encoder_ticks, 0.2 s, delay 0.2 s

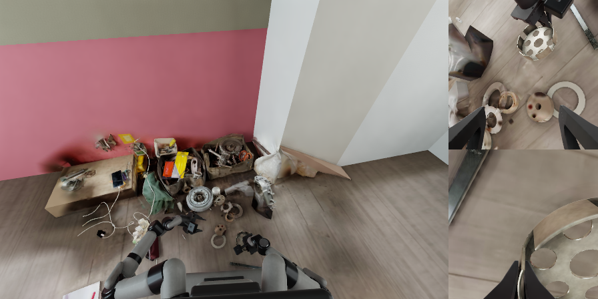R joints 6 54 -32 -125 -54 16 -74, 321 -168 66, -1 7 -100, 93 37 2, 4. L joints -8 64 -19 -114 4 -34 -59, 393 101 281, -1 -83 -56, -76 36 -54, 57. Camera -98 11 1354, 71 -5 -71, -7 -100 0
2118,2667,1685,627,1432,2226,1207,4,1959,2771,1828,754,2096,1666,1371,57

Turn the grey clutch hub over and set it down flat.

2106,2614,1658,693,1364,2234,1196,0,1959,2772,1829,754,2094,1666,1370,57
